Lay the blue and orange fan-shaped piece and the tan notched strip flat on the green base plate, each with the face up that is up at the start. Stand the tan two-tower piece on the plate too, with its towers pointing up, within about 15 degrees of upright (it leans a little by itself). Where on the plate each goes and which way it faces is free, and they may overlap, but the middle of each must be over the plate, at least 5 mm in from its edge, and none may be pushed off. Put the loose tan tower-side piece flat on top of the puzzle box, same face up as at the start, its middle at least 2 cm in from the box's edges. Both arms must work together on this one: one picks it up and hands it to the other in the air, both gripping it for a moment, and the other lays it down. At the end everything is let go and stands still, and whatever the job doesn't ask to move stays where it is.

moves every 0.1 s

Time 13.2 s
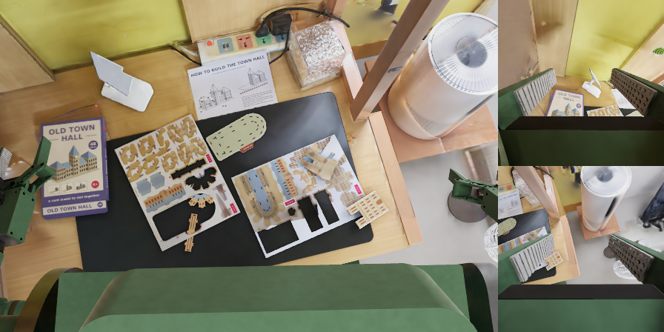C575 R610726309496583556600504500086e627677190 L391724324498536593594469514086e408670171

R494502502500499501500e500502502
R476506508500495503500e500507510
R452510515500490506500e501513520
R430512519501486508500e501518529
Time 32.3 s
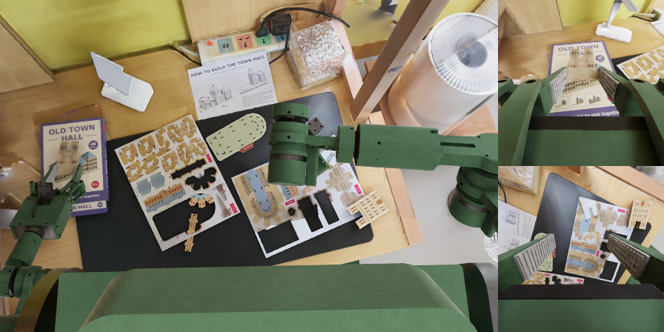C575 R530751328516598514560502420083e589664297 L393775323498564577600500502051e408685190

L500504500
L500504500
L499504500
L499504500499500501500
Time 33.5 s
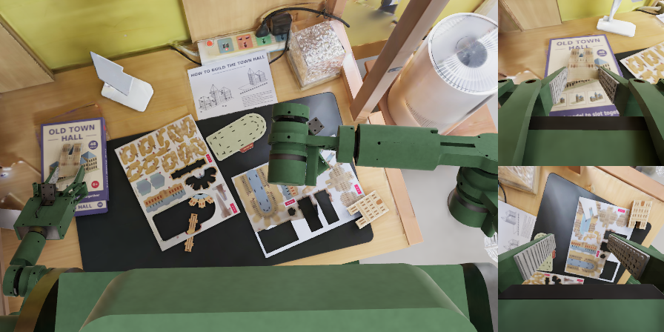C575 R530751328516598514560502420083e589664297 L392779323497565576600501502051e409685191

L500503500
L500503500
L500502500
L500502500
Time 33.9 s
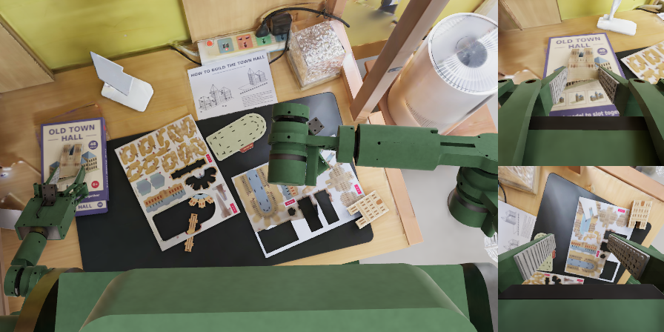C575 R530751328516598514560502420083e589664297 L392780323497565576600501502051e409686192

hold
hold
hold
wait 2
L500500500500500501519
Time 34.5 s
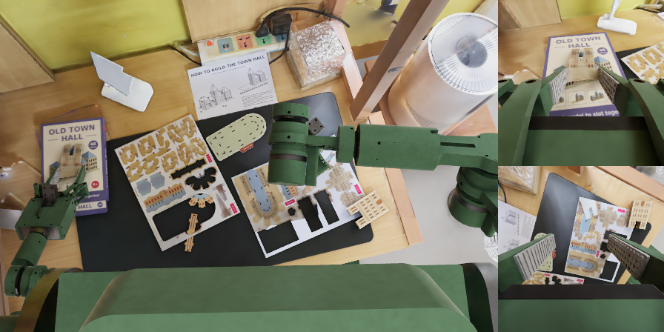C575 R530751328516598514560502420083e589664297 L392780323497565576600502502052e410686192

L500500500500500501519
L500500500500499500516
L500500500500500500506
hold
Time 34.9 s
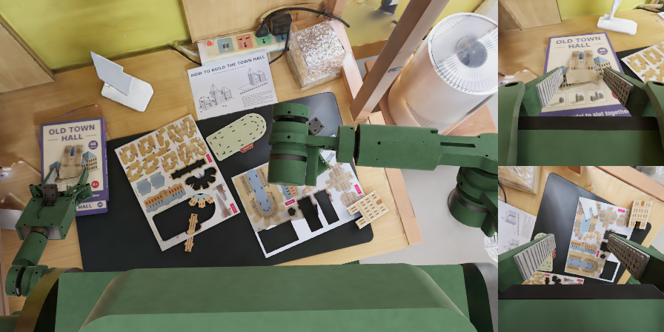C575 R530751328516598514560502420083e589664297 L392780323497565576600502502068e410686192

hold
hold
hold
hold
L500494499
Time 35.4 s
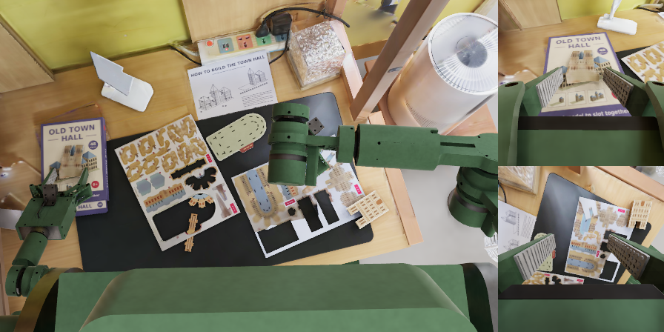C575 R530751328516598514560502420083e589664297 L392779323497565576600502503068e410686192

L500488497
L500487496
L500487497
L500490498
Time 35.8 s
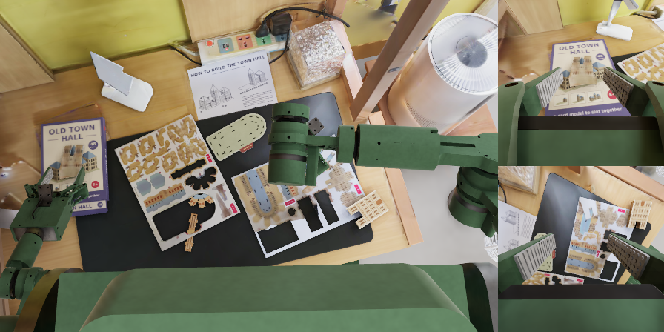C575 R530751328516598514560502420083e589664297 L392774322497565576600502502068e410684189

L500496498
hold
hold
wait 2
L501500501e500501502
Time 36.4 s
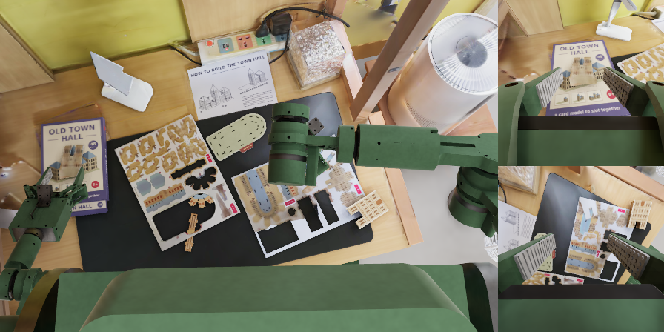C575 R530751328516598514560502420083e589664297 L392773321497565576600502502068e409684188

L504501503498502501500e498503504
L509503506496506503500e494505508
L514502509496510504500e491507511
L519502510495513505500e488508513
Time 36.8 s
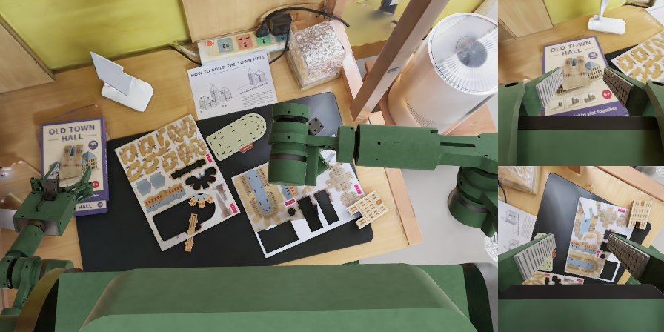C575 R530751328516598514560502420083e589664297 L397775323502570572599507491068e406686192

L524502510494516505500e486509516
L530500509494520506500e485510519
L536498506494523506500e483509520
L540497501494526505500e482509522
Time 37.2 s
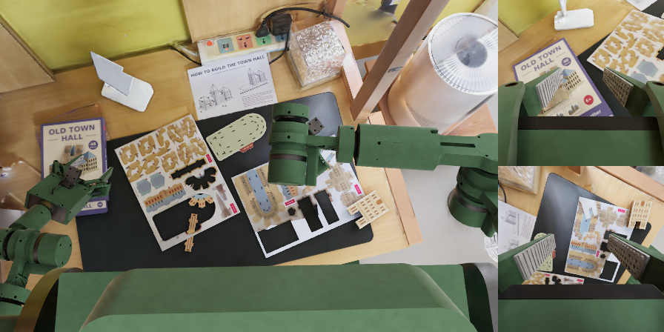C575 R530751328516598514560502420083e589664297 L409776326515577562592512463068e400689198

L542494496495529505500e482508523
L543491491496531505500e482507523
L541490485496532505500e483506523
L537488480497532504500e484505523
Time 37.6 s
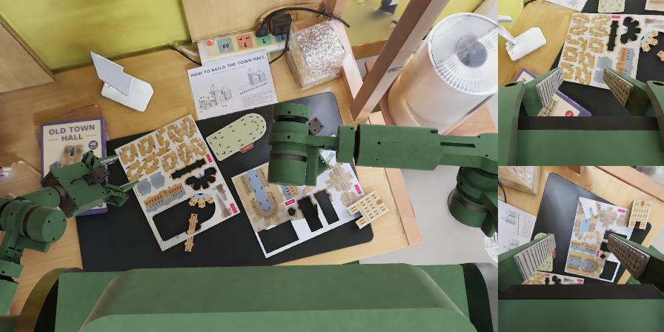C575 R530751328516598514560502420083e589664297 L430772320537583541559513420068e392693209

L533486478499531503500e484503521
L527487476499529503500e486502519
L520488477500526502500e488501517
L515489480500521501500e490501513
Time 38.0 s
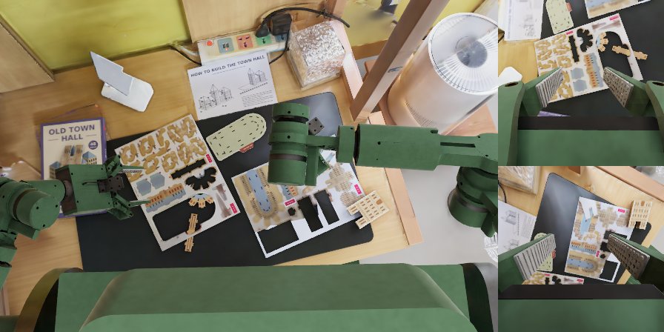C575 R530751328516598514560502420083e589664297 L441767309548585522521513403068e386694216

L510492485500515501500e493500510
L505495492500509501500e496500506
L501499497500503500500e499500502
hold
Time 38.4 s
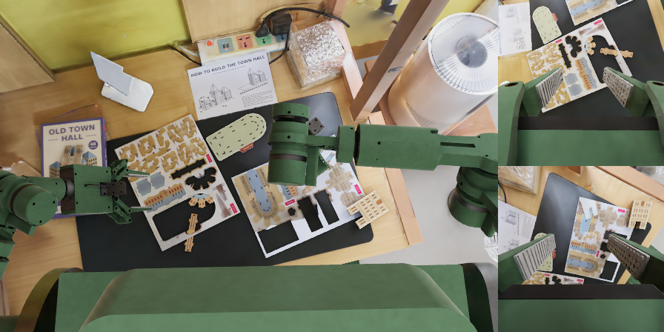C575 R530751328516598514560502420083e589664297 L443765306549585517510514401068e385694219

hold
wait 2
L503502499500502500500e501501502
L512507495500507500500e505502508
L525512490499513500500e509504516
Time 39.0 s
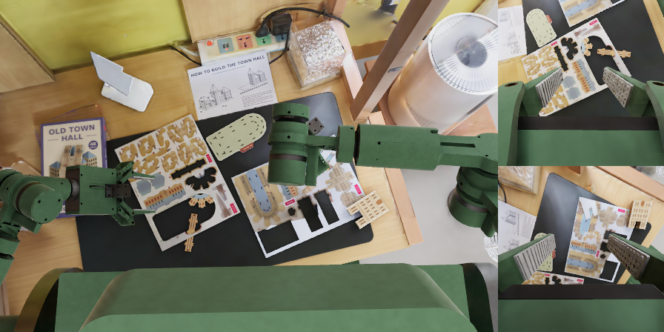C575 R530751328516598514560502420083e589664297 L447768304550586512501513401068e386694222

L535516485499519501500e514505524
L541518481499525501500e518505530
L545518477499530500500e521504536
L545517474500534500500e523502540
